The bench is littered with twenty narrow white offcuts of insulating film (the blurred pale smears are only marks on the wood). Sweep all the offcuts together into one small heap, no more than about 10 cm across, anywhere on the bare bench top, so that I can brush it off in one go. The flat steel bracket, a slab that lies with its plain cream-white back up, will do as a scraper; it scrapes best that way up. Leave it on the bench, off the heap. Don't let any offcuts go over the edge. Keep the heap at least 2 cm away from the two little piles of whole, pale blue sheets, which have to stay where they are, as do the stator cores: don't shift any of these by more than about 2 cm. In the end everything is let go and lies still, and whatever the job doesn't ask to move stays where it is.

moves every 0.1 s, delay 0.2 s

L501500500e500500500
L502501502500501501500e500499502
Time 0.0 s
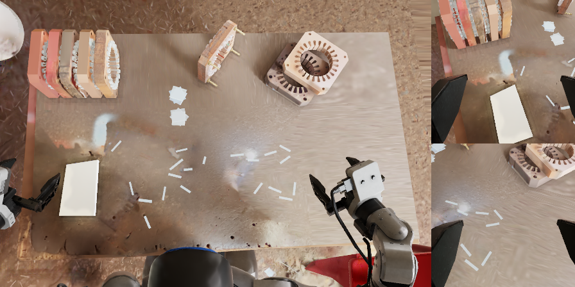C578 R564672276466559573591500542082e579664210 L427657275529562573594495468082e421651210

L505503504499502503500e500498504
L508504507498504505500e500497507
L512504509499506507500e500497509
L515504511500507508500e499498511
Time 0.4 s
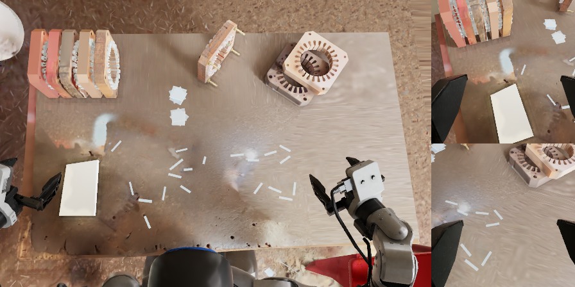C578 R564672276466559573591500542082e579664210 L428659276528565570594496466082e421651212

L518505512500509508500e499499512
L520509512499510508500e499500514
L521509513500510507500e499501514
L523511512501511507500e499504515
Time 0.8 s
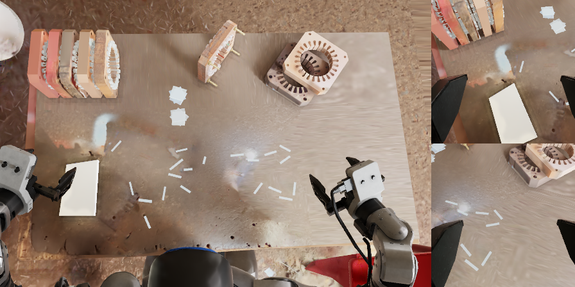C578 R564672276466559573591500542082e579664210 L434663280529571564590502457082e420650216

L524515511500511506500e499506515
L525518510500511504500e499509514
L526522509500511502500e498513515
L526518507502511499500e497518514
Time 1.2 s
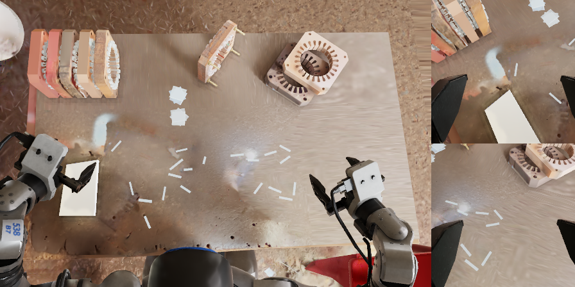C578 R564672276466559573591500542082e579664210 L442671284532575558583507445082e420653222

L527506507508510497500e497520511
L523504505509507496500e498520506
L520510502506505494500e497522502
L515509500507502493500e498524499
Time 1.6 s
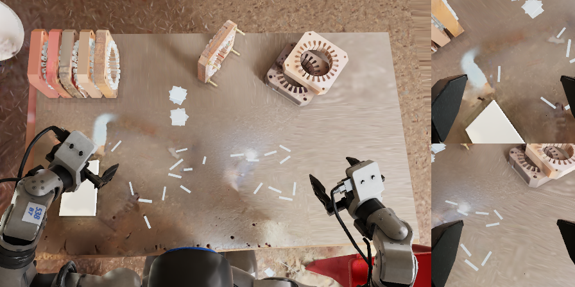C578 R564672276466559573591500542082e579664210 L451682285540576551577502436082e419660226

L511507500507500492500e498525495
L506506498507497492500e498525490
L500503498508494493500e499523486
L495503496507491494500e500522482
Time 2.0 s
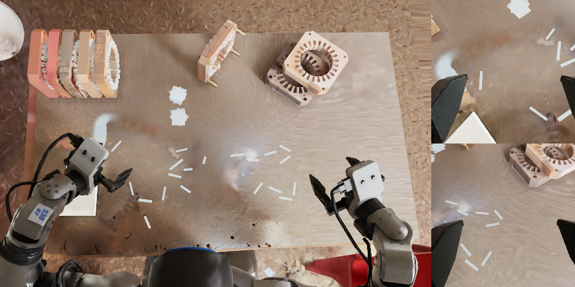C578 R564672276466559573591500542082e579664210 L455689284548570552577495437082e418669225

L490501495507488494500e500520479
L485502493507487495500e501518476
L481501492506485497500e502515473
L477500491506484500500e503510473
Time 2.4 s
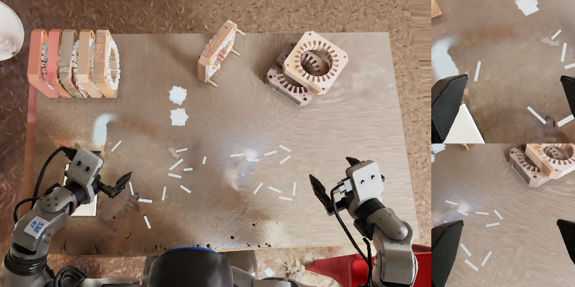C578 R564672276466559573591500542082e579664210 L452695281546565561585488449082e419677217

L475499489505484501500e504507472
L474499487504483502500e505505472
L473498487503484504500e505502474
L475498486502485505500e505499475
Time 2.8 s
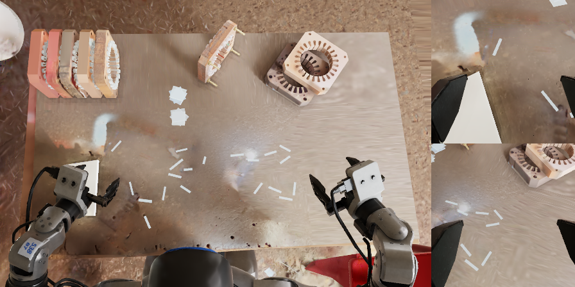C578 R564672276466559573591500542082e579664210 L442698276531564570594488468082e420681207

L476498486502486506500e506498477
L479497486502488505500e506497479
L482496488502490505500e505497483
L485495490501492505500e504496487
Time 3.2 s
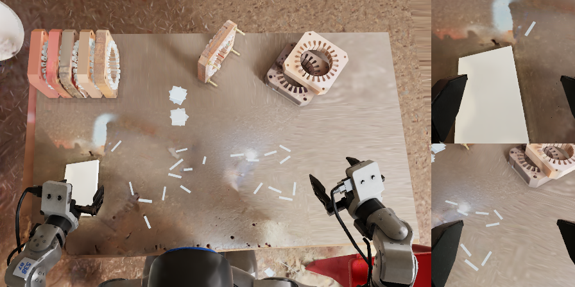C578 R564672276466559573591500542082e579664210 L432699270513565574599494488082e422681198

L489495493501494504500e503496491
L494496495501497503500e502497494
L498497498e501498497
L500497500
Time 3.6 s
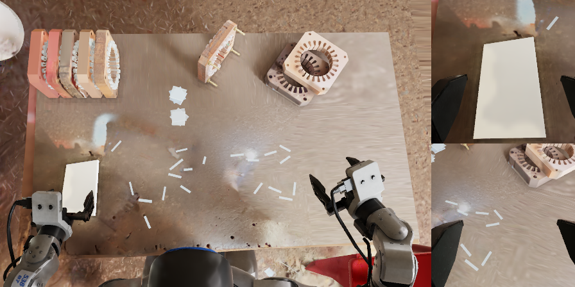C578 R564672276466559573591500542082e579664210 L428699267505566575600497496082e424681194

hold
hold
hold
hold
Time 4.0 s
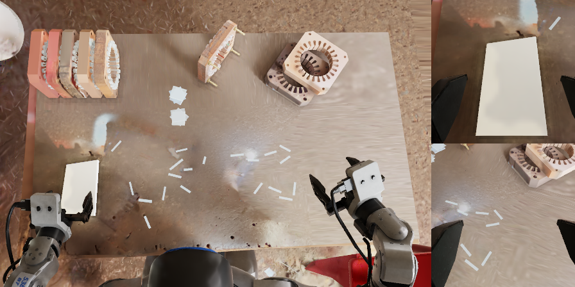C578 R564672276466559573591500542082e579664210 L428698267505565576600497496082e424681194

hold
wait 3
R505497500500501500500 L500503503
R509494500500503500500 L500505506499500500500
R518488501500505499500 L501515509
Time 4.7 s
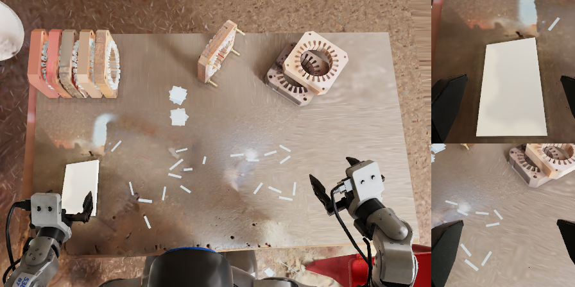C578 R564672275466559573591501542082e579664210 L428698267505565576600498495082e424681194

R523483501500507499500 L501522510
R530479501501509499500 L499527509
R533476501502510500500e498478496 L500528507
R535475501501510500500e497477497 L500523504
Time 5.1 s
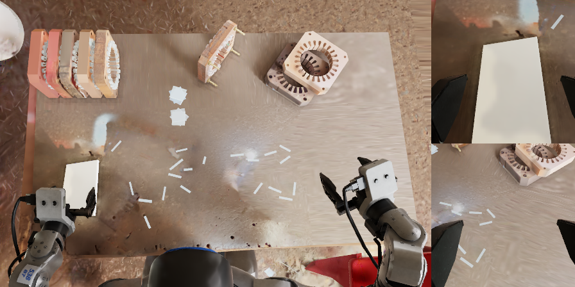C578 R571667275471560575594501535082e579659209 L428704270505566575600498495082e424683195

R533472502503509499500 L500518502
R531471502504509499500 L500512501
R529477500502509499500 L501509501
R519485500501506499500 L501506500
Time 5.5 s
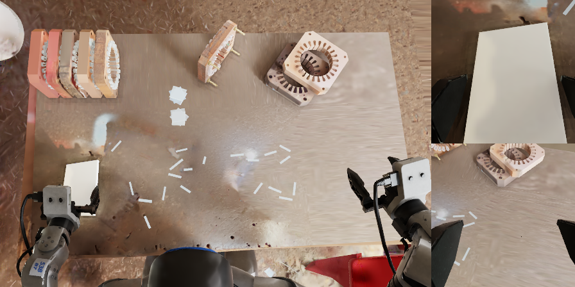C578 R582659276480560577597501524082e578653210 L428711271505566575600498496082e426686195

R515489500502504499500 L501504500
R513491500501503499500 L501503500
R509493500 L501502500
R505496500
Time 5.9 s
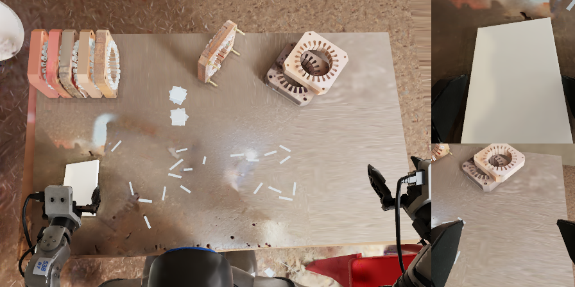C578 R588655276485559579598501518082e577650211 L428712271505566575600498495082e426687195

R501498500 L501501500500499500479
L501501500500499500479
L501502500500500500485
L500502500500500500485
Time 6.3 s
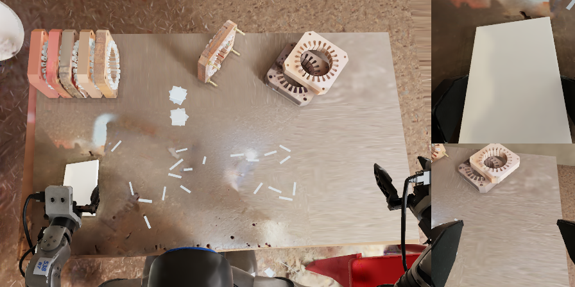C578 R589654276486559579599501517082e577649212 L428712271504566575600498496077e426687195

L501501500500500500485
Le498496499
Le498496499
L500496500
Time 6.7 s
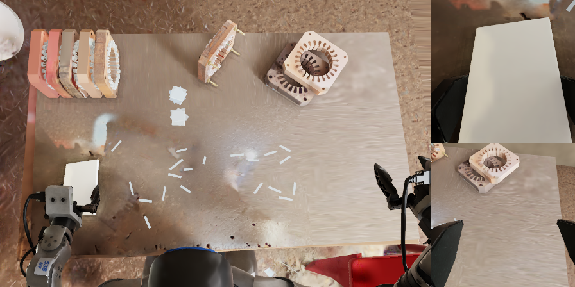C578 R589654276486559579599500517082e577649212 L428712271504565576600498496077e426687195

L500492499
L500489499
L499486501
L500484503
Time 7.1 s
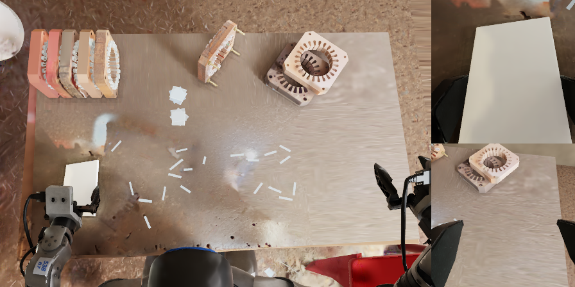C578 R589654276486559579599500517082e577649212 L428712270504568574600498496077e426686195

L500484504
L500484504
L499485504
L499487504
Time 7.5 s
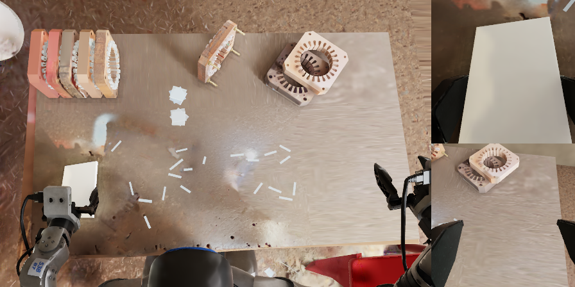C578 R589654276486559579599500517082e577649212 L428709270504568573600498496077e425685195

L499491504
L499492504
L499493504
L499493504
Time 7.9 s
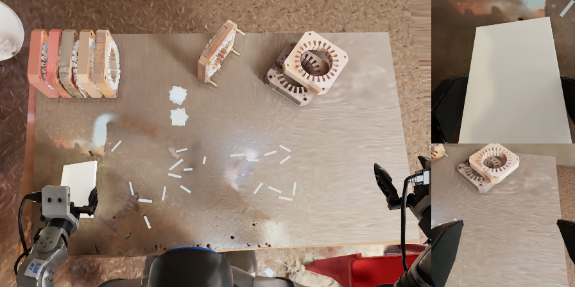C578 R589654276486559579599500517082e577649212 L428708270504568573600498496077e424684196

L499493504
L499494504
L500496503
L500498501
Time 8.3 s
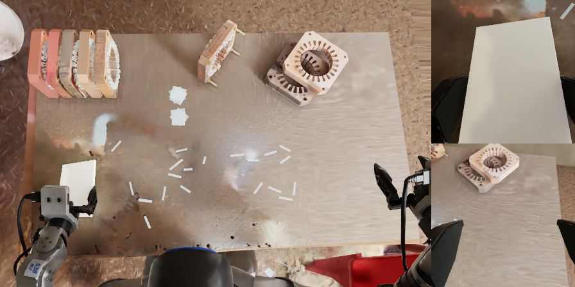C578 R589654276486559579599500517082e577649212 L428706271504567574600499496077e424684196

hold
hold
hold
hold
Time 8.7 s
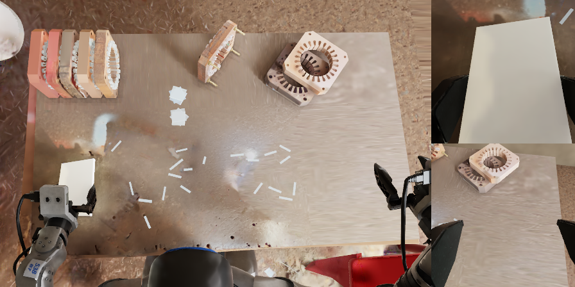C578 R589654276486559579599500517082e577649212 L428706271504566575600499496077e424683197

L500498511500498500490
L500496522500497499490
L501501532499495498490
L500510533498493498490
L499517527498494498490
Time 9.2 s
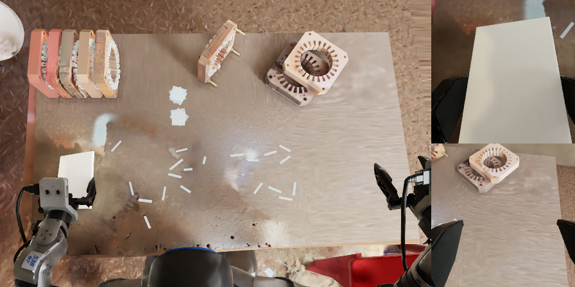C578 R589654276486559579599500517082e577649212 L428704280501565576600499500077e421683203

L499520519498495498490
L499519509498497500490
L500514505499497501490
L500513502
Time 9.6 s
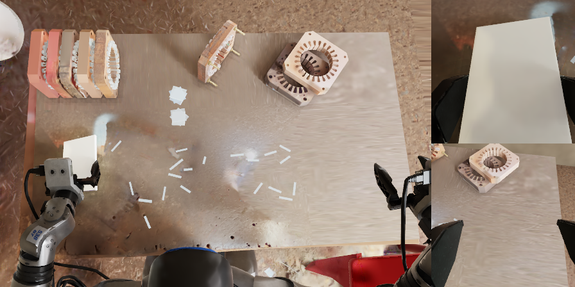C578 R589654276486559579599500517082e577649212 L428710286499566575600496505077e420683209

L500512502
L503508502501501501490
L507507500499503501490
L515507498498505500490
